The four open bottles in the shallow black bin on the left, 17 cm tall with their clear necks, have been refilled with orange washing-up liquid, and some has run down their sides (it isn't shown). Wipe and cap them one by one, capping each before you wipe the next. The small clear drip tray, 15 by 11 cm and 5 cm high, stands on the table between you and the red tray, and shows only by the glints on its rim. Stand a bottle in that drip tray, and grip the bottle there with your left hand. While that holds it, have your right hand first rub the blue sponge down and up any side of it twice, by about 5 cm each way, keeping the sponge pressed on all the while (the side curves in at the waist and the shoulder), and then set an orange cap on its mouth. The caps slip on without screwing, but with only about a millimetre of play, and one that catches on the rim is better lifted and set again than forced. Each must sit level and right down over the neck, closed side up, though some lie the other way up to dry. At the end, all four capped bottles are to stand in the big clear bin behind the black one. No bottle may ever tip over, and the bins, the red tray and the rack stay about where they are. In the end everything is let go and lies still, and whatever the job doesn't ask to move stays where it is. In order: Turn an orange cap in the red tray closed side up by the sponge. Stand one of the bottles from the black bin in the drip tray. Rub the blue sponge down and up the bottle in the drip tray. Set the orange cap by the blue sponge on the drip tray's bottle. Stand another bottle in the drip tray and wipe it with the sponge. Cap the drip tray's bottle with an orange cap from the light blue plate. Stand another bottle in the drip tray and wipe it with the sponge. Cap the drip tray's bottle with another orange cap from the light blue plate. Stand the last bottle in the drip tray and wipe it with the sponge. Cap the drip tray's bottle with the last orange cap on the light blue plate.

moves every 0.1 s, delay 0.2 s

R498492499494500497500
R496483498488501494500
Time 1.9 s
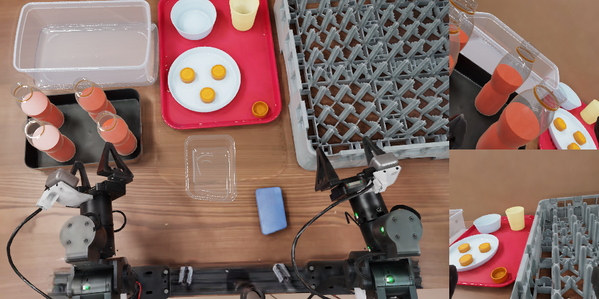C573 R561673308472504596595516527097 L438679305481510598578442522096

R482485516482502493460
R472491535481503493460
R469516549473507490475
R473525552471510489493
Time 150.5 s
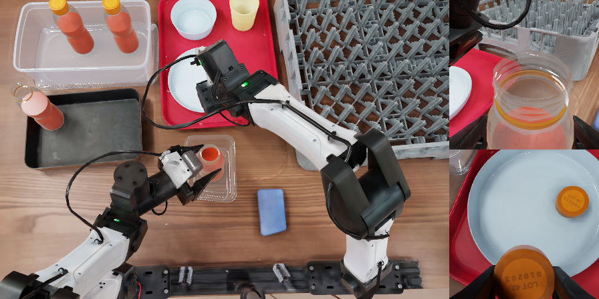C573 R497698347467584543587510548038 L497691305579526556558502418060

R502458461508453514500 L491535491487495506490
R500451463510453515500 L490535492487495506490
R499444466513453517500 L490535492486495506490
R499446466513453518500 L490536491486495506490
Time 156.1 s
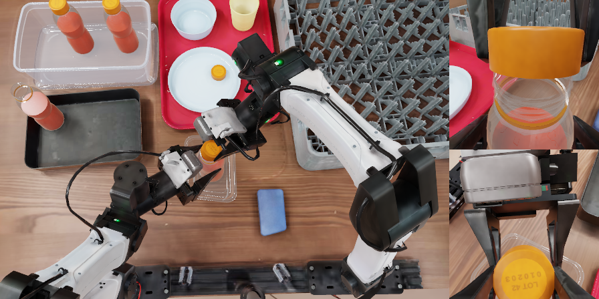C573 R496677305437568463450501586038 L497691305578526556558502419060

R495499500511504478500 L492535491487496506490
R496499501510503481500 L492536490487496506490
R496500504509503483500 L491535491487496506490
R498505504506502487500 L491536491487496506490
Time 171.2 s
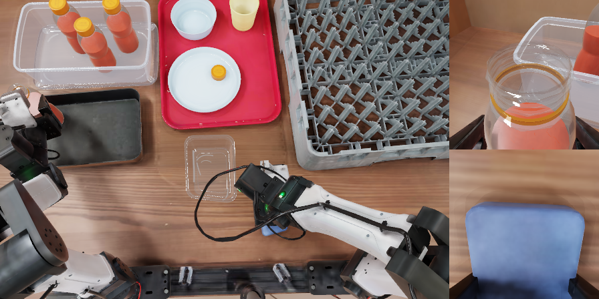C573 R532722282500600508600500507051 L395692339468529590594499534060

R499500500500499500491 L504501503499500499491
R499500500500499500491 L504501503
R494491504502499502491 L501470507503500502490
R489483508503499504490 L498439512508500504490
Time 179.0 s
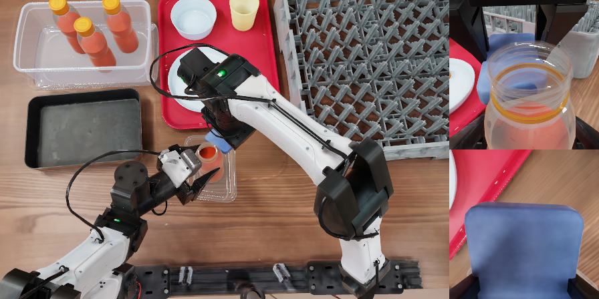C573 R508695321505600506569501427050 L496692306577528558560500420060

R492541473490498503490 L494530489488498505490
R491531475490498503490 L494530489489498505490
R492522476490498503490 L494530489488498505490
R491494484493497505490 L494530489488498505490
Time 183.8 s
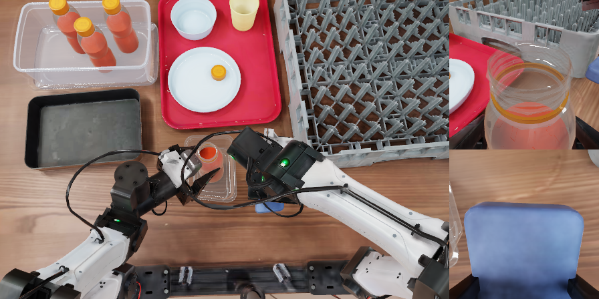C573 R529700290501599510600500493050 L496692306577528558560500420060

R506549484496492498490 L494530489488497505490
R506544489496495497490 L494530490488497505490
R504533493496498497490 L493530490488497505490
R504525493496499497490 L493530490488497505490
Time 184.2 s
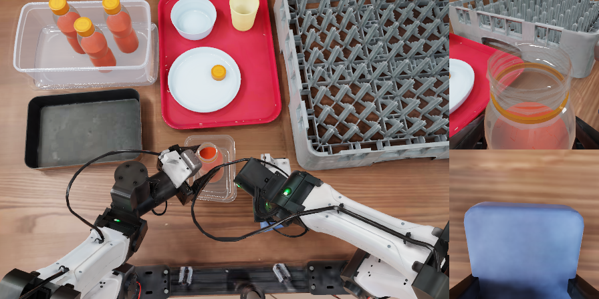C573 R531713284498599511600501505050 L496692306577528558560500420060

R502514495497500498529 L494530490488497505490
R501509495497500498529 L494530489488497505490
R501506496497500498516 L494530490488497505490
R501506496497500498500 L493530490488497505490
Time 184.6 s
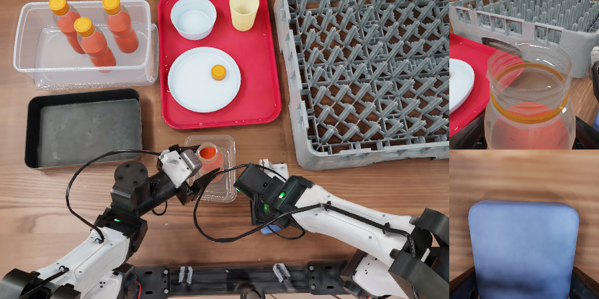C573 R531721283499599510600500507069 L496692306577528558560500420060

R501505497 L493530490488497505490
R501505497 L494530490488497505490
R496495501499500501500 L494530490488497505490
R491485505500500502500 L494530489488497505490
R491474505 L493530490488497505490
R490464506501500504500 L493530490488497505490
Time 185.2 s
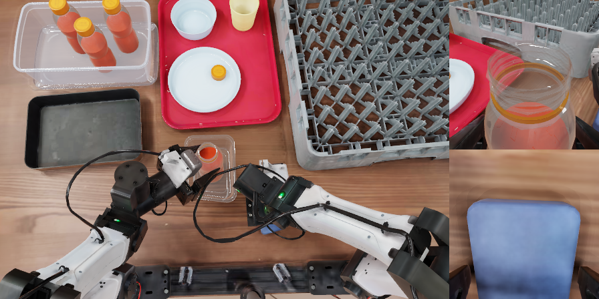C573 R531721283500600510600500507077 L496692306577528558560500420060

R494455522504503502500 L494530490488497505490
R497450538507505499500 L494530489488497505490
R493462564511508500500 L494530490488497505490
R490477582513509500500 L493530490488497505490
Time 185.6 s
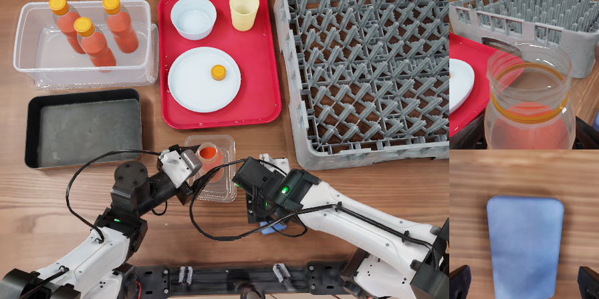C573 R531710285500599510600499506077 L496692306577528558560500420060

R492492586511509497500 L493530490488497505490
R491496585511508496500 L494530490488497505490
R487495584512509498500 L494530489488497505490
R485494584512511498500 L494530490488497505490
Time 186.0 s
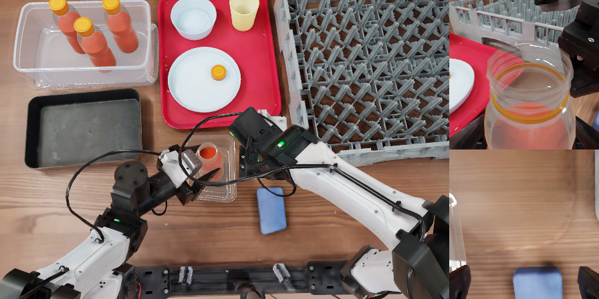C573 R526702308500598522600501496077 L496692306577528558560500420060

R483495582511512498491 L493530490488497505490
R482497580511512497491 L493530490488497505490
R479498578511513498482 L494530490488497505490
R477498577511513498482 L494530489488497505490
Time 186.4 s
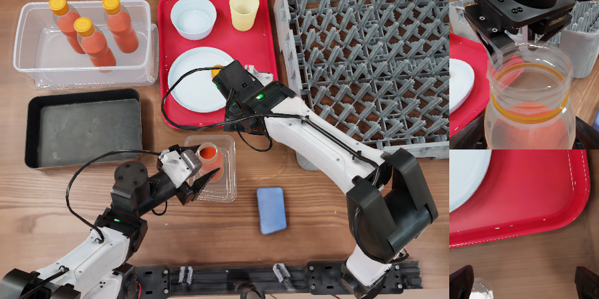C573 R518701334502594533599502488071 L496692306577528558560500420060

R471499573511513498489 L494530490488497505490
R465500570511512498500 L493530490488497505490
R470510558510511499500 L493530490488497505490
R477521547510509500500 L494530490488497505490
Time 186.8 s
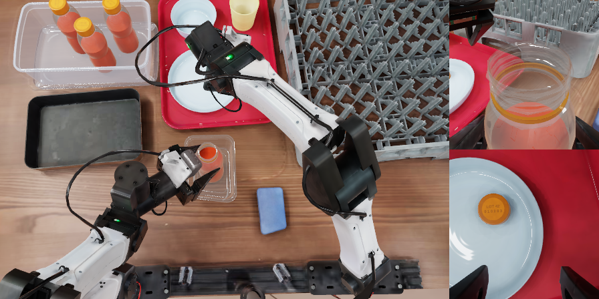C573 R506699358506590544598503480051 L496692306577528558560500420060

R490531524505507499500 L494530490488497505490
R499536508502506498500 L494530489488497505490
R502526502501504498500 L493530490488497505490
R505520498499503497500 L493530490488497505490
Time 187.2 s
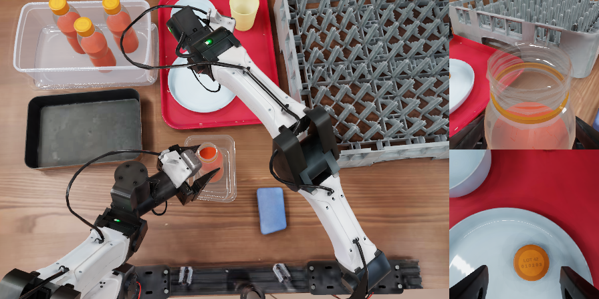C573 R499704372508586551596507474051 L496692306577528558560500420060

R503512499500503498500 L494530490488497505490
R502509500500503499500 L494530490488497505490
R502508500500503499500 L494530490488497505490
R502508500 L494530490488497505490
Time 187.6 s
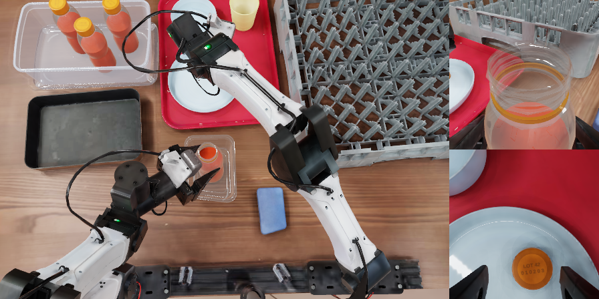C573 R499707372509585551596506473051 L496692306577528558560500420060

R502508500 L493530490488497505490
R502508500 L493530490488497505490
R502508500 L494530490488497505490
R502508500 L494530490488497505490
R502508500 L494530490488497505490
R502508500 L493530490488497505490
R502507500 L493530490488497505490
R502508500 L494530490488497505490
R502508500 L494530489488497505490
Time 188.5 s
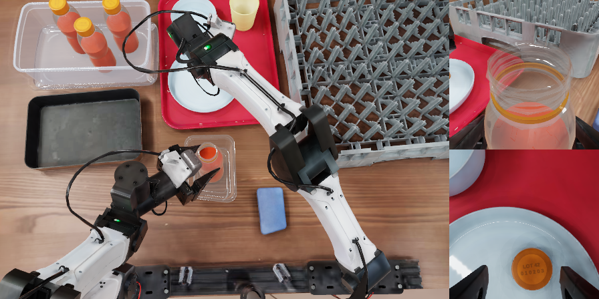C573 R499707372510585551596506472051 L496692306577528558560500420060

R502508500 L494530489488497505490
R502508499 L493530490488497505490
R502507500 L493530490488497505490
R501507499 L494530490488497505490
R501506500 L494530489488497505490
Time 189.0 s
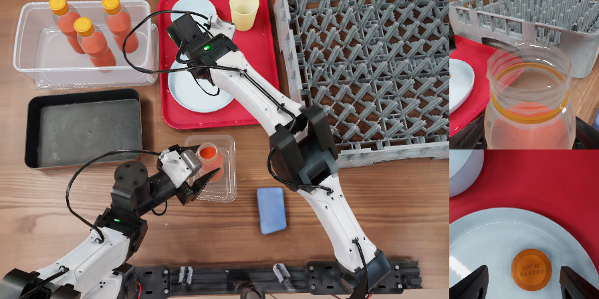C573 R499708372510585552596506471051 L496692306577528558560500420060

R501506500 L494530490488497505490
R501506500 L493530490488497505490
R501506500 L493530490488497505490
R501506500 L494530490488497505490
R501506500 L494530489488497505490
R500510499498500499500 L494530490488497505490
R500514498497500498500 L493530490488497505490
R500520498497500498500 L493530490488497505490
R500521498497500498500 L494530490488497505490
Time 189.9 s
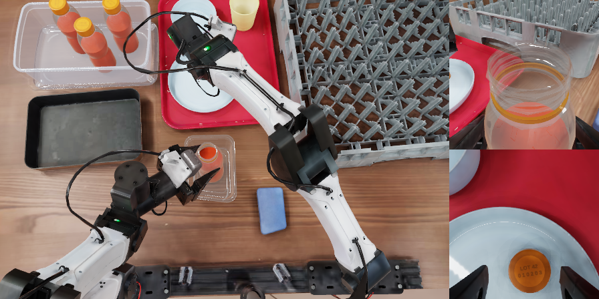C573 R500709372511585551595505471051 L496692306577528558560500420060

R499517499497500498500 L494530489488497505490
R499516499497500499500 L494530490488497505490
R499511500 L493530490488497505490
R498505500499500500500 L493530490488497505490
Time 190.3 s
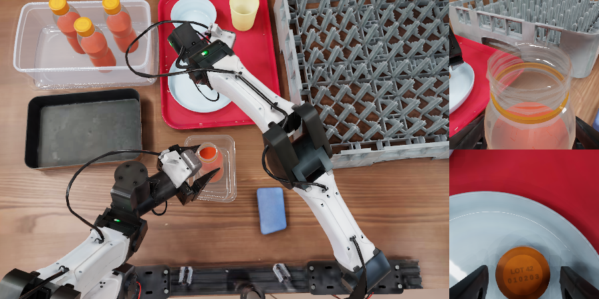C573 R501717371514587547595501470051 L496692306577528558560500420060

R498502501 L494530490488497505490
R498501501 L494530489488497505490
R498501500 L494530490488497505490
L493530490488497505490
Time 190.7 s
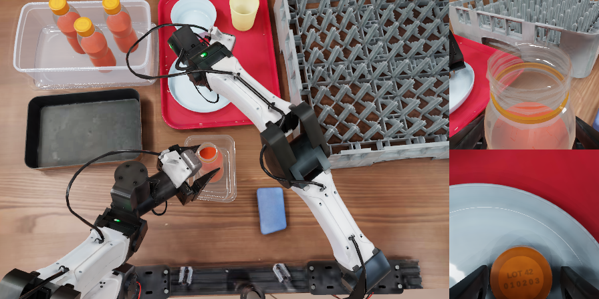C573 R501719371515587546595500470051 L496692306577528558560500420060

L493530490488497505490
L494530489488497505490
L494530489488497505490
L494530490488497505490
L493530490488497505490
L493530490488497505490
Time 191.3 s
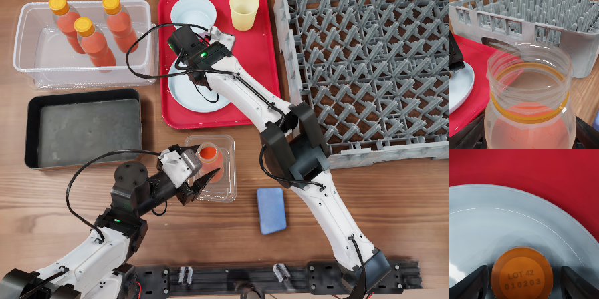C573 R501719371515587546595500470051 L496692306577528558560500420060

R499501500500499500495 L494530490488497505490
R499501500500499500495 L494530489488497505490
R500501499499499500492 L494530490488497505490
R500501500499499500492 L493530490488497505490
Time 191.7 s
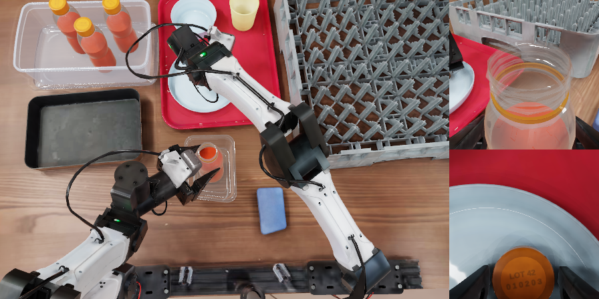C573 R500719371515587546595500470048 L496692306577528558560500420060

R500501500500500500492 L493530490488497505490
R501501500500500500492 L494530490488497505490
R501501500499500500492 L494530489488497505490
R501501500499500500495 L494530490488497505490
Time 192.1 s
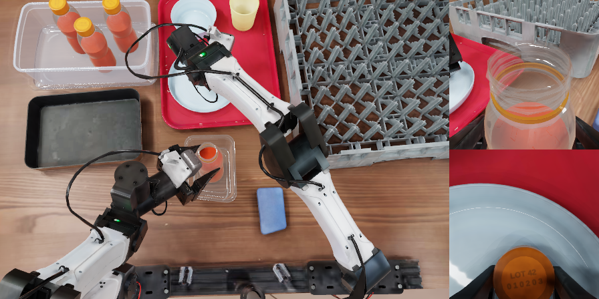C573 R500719371515587546595500470038 L496692306577528558560500420060

R501501500500500500495 L493530490488497505490
R503499498500500500506 L493530490488497505490
R505497496 L494530490488497505490
R505487497502500499500 L494530489488497505490
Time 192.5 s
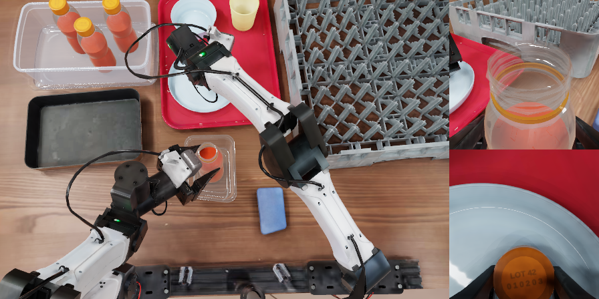C573 R500719371515587546595500470038 L496692306577528558560500420060

R505477499504499500500 L494530490488497505490
R504455499507500503500 L493530490488497505490
R502433500511500506500 L493530490488497505490
R502427497513491509500 L494530490488497505490
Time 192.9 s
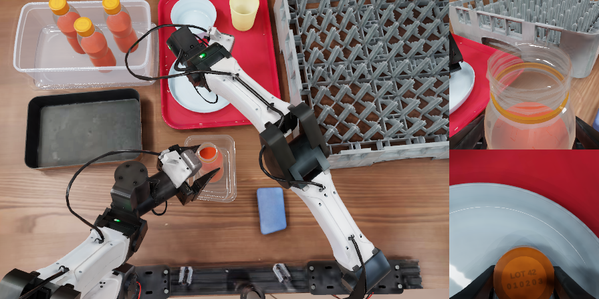C573 R501719370515587547595499470038 L496692306577528558560500420060

R504428493513481512500 L494530490488497505490
R507442480510470510500 L494530489488497505490
R506457472507464507500 L494530490488497505490
R508469467505461504500 L493530490488497505490
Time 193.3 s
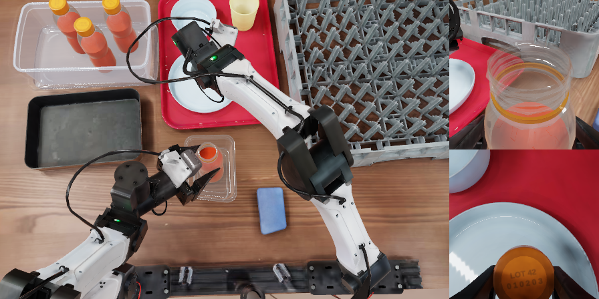C573 R500704369502582558597512480038 L496692306577528558560500420060

R507472466506459504500 L493530490488497505490
R504469465508458505500 L494530490488497505490
R502466464509457507500 L494530490488497505490
R501465463510457507500 L494530490488497505490
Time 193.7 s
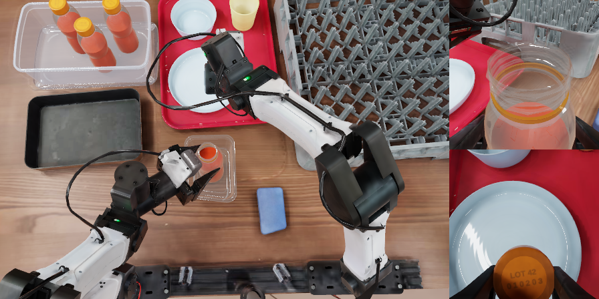C573 R502698359476578558597518516038 L496692306577528558560500420060

R500465462510456508500 L493530490488497505490
R499467460510456509500 L493530490488497505490
R499467459510456510500 L494530490488497505490
R498464459512455511500 L494530489488497505490
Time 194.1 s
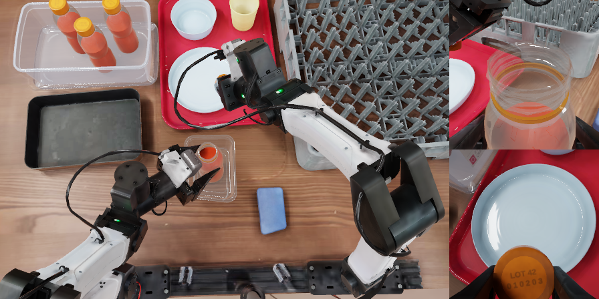C573 R503693349452574547583521552038 L496692306577528558560500420060

R498461459513455512500 L494530490488497505490
R498457460515455513500 L493530490488497505490
R497454462516456514500 L493530490488497505490
R497451465518456515500 L494530490488497505490
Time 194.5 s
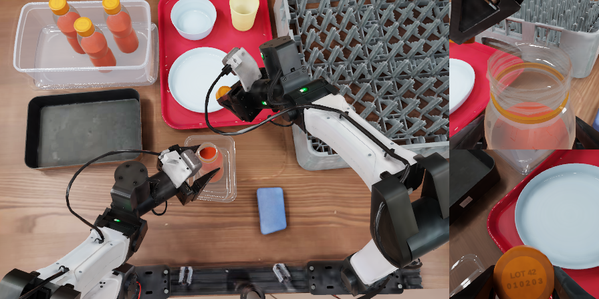C573 R504688339432569526555524580038 L496692306577528558560500420060

R497449468520456517500 L494530489488497505490
R498453468520457518500 L494530490488497505490
R499460469519457518500 L493530490488497505490
R496466468519457519500 L493530490488497505490
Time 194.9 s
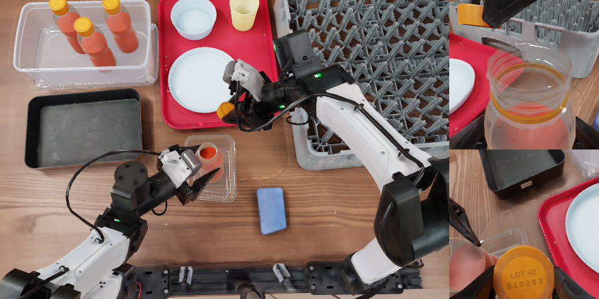C573 R504680326422563497516524596038 L496692306577528558560500420060

R494467469522457521500 L494530490488497505490
R490479474523462517500 L494530490488497505490
R488491479524468513500 L494530490488497505490
R483501483519480508500 L494530490488497505490
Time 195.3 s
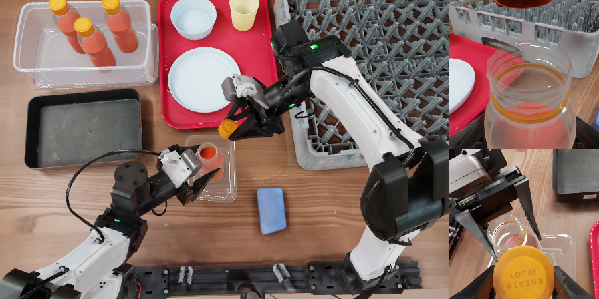C573 R505674314425557467475522594038 L496692306577528558560500420060

R482507487512490504500 L493530490488497505490
R487506491507497502500 L493530490488497505490
R493502490 L494530490488497505490
R498496492 L494530490488497505490
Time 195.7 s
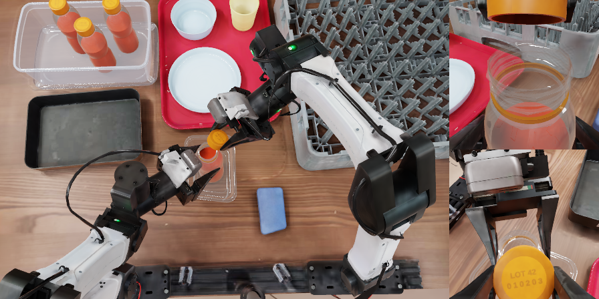C573 R499676309429558460453504588038 L496692306577528558560500420060

R500491494 L494530490488497505490
R501490494501500503500 L493530490488497505490
R501490494502500503500 L493530490488497505490
R501490494502500503500 L494530489488497505490
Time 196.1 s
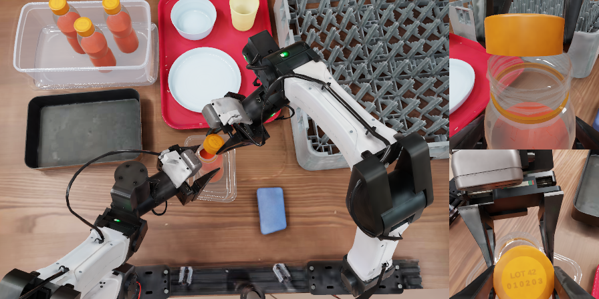C573 R498678308431560460453505588038 L496692306577528558560500420060

R501489494502500503500 L494530489488497505490
R501489494502500503500 L494530490488497505490
R501490494502500503500 L493530490488497505490
R501490494502500503500 L493530490488497505490
R501489494502500503500 L494530490488497505490
R501489494502500503500 L494530489488497505490
R501489494502500503500 L494530490488497505490
R501489494502500503500 L493530490488497505490
R501490494502500503500 L493530490488497505490
R501490495502500503500 L494530490488497505490
R500491497501500503500 L494530489488497505490
R500494498 L494530490488497505490
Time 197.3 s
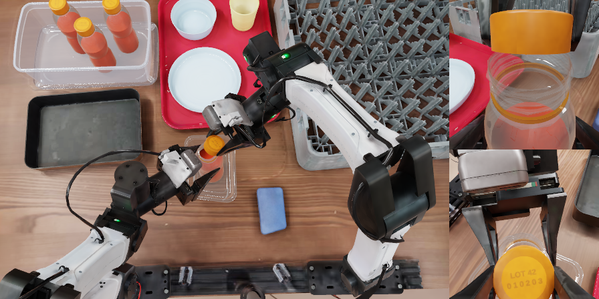C573 R498678308430560460453504588038 L496692306577528558560500420060

R500494498 L493530490488497505490
R500494498 L493530490488497505490
R500494498 L494530490488497505490
R500494498 L494530489488497505490
R500494498 L494530490488497505490
R500494498 L493530490488497505490
R499495499 L493530490488497505490
R499496500 L494530490488497505490
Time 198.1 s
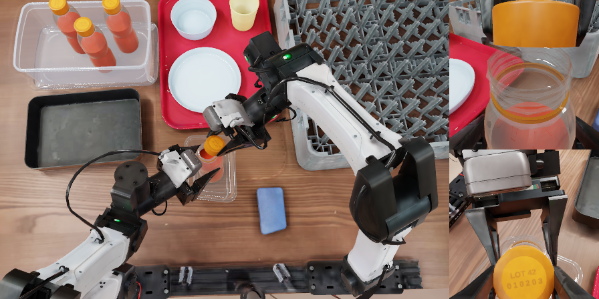C573 R498677307430560460453504588038 L496692306577528558560500420060

L494530489488497505490
L494530490488497505490
L493530490488497505490
R498503500 L493530490488497505490
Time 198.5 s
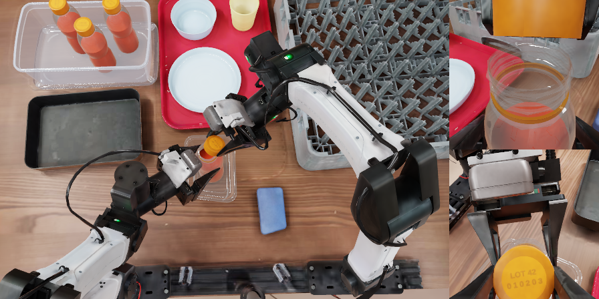C573 R498676307430559461453503588038 L496692306577528558560500420060

R496507500499499500500 L494530490488497505490
R496511499497499499500 L494530489488497505490
R496513498496498498500 L494530489488497505490
R497514496494498497500 L493530490488497505490
R499514494492499496500 L493530490488497505490
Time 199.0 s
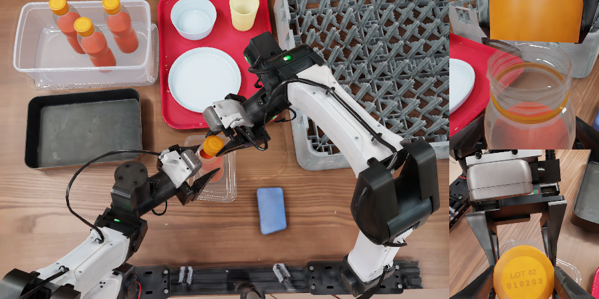C573 R498676307429559461453502588038 L496692306577528558560500420060

R498513494493498496500 L494530490488497505490
R498511493494498497500 L494530490488497505490
R494511496497497498500 L494530490488497505490
R490511497499497500500 L493530490488497505490
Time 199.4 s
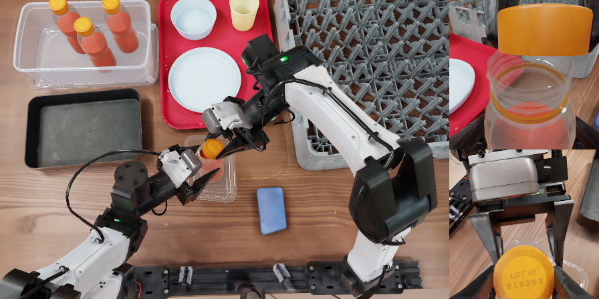C573 R497677306430559459452505588038 L496692306577528558560500420060

R487511496500496500500 L493530490488497505490
R485511494500495500500 L494530490488497505490
R488511495505499491500 L494530489488497505490
R492511497509504483500 L494530490488497505490
R494508499512504477500 L493530490488497505490
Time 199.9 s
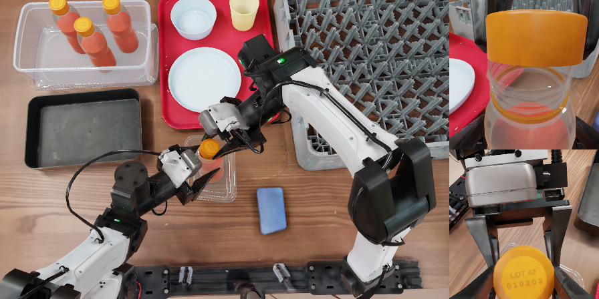C573 R496677306430559459451502587038 L496692306577528558560500420060

R494506501512503475500 L494530489489498505490
R495507502510502477500 L494530489489498505490
R496507504510501480500 L494530489489498505490
R497510504506501485500 L494530489489498505490
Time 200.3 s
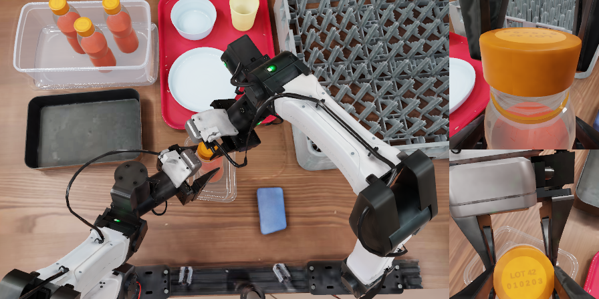C573 R495679306444577471453499588038 L496692306577528558561500420060

R498513504504501489500 L494530489489498505490
R501519505501502490500 L494530489489498505490
R504524504499502489500 L494530489489498505490
R504523504498501490500 L494530489489498505490
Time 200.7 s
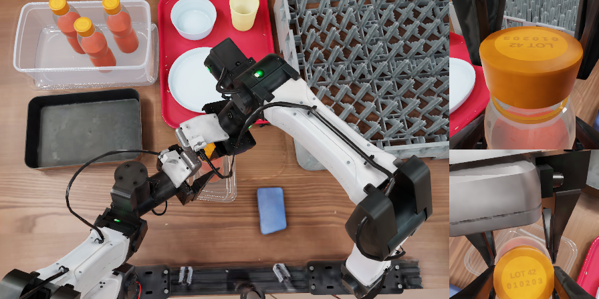C573 R495679306454586477453498588038 L496692306577528558561500420060

R504519504498501492500 L494530489489498505490
R503516504499501493500 L494530489489498505490
R503516504499501494500 L494530489489498505490
R503516504499501493500 L494530489489498505490
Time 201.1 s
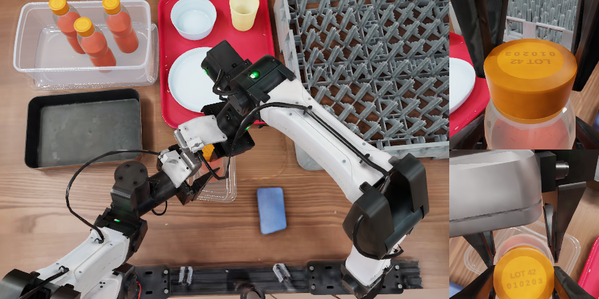C573 R495681306457587477453500588038 L496692306577528558561500420060

R503516503499501493500 L494530489489498505490
R503516504499501493500 L494530489489498505490
R503516504499501493500 L494530489489498505490
R503516504499501493500 L494530489489498505490
R503516504499500493500 L494530489489498505490
R503516504499500493500 L494530489489498505490
R502515504499500494500 L494530489489498505490
R502515504500500495500 L494530489489498505490
R502515504500500495500 L494530489489498505490
R501501503499501499500 L494530489489498505490
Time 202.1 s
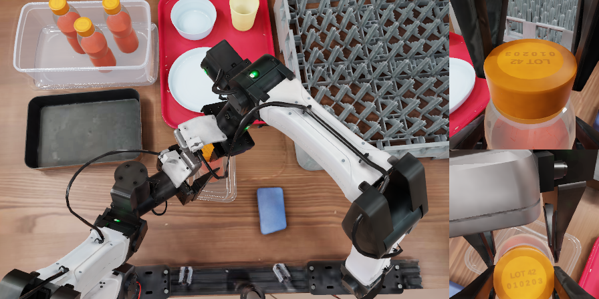C573 R495681306457587477454500589038 L496692306577528558561500420060

R499486502499502504500 L494530489489498505490
R500487503500501504522 L494530489489498505490
R498487504500501504522 L494530489489498505490
R498488504501501503512 L494530489489498505490
R498489504501501503500 L494530489489498505490
R499490504501501503500 L494530489489498505490
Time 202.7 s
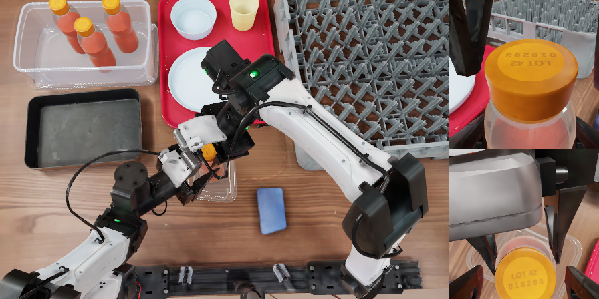C573 R494681305456587476454501589059 L496692306577528558561500420060

R499490504501501503500 L494530489489498505490
R507486509502500503500 L494530489489498505490
R516481513503499503500 L494530489489498505490
R527475521503499503500 L494530489489498505490
R533473525503499504500 L494530489489498505490
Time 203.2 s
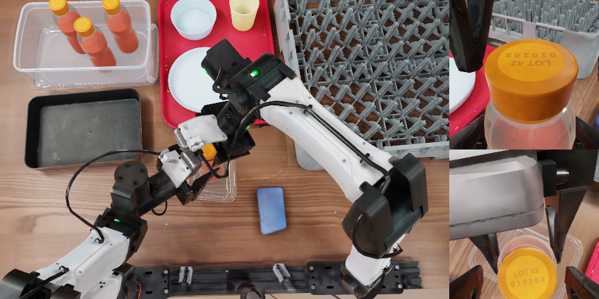C573 R495680305457587476454502589059 L496692306577528558561500420060

R544478519503508500500 L499495504498500501490
R554487510502516496500 L503459520508502497490
R562488500502525494500 L503451521506499497490
R567486497503531493500 L503442519507496496490
